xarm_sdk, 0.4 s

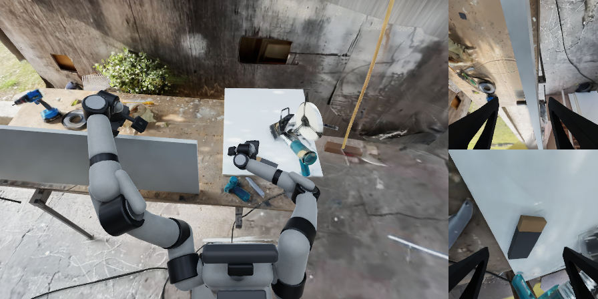R 539 -117 105, 21 -30 -93, 95 -16 26, 89. L 433 420 474, 9 32 -94, -97 23 -2, 59. Camera -127 38 1149, 57 -1 -82, -2 -100 0
right.set_servo_cartesian([539.1, -117.0, 105.5, 164.3, 14.6, 76.5])
right.set_gripper_position(844)
left.set_servo_cartesian([433.1, 420.4, 474.3, -178.9, 19.5, -102.9])
left.set_gripper_position(559)

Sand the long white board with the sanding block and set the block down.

right.set_servo_cartesian([558.0, -128.3, 81.7, 173.0, 23.0, 80.5])
right.set_gripper_position(842)
left.set_servo_cartesian([427.4, 425.0, 472.7, -179.9, 20.8, -94.3])
left.set_gripper_position(563)
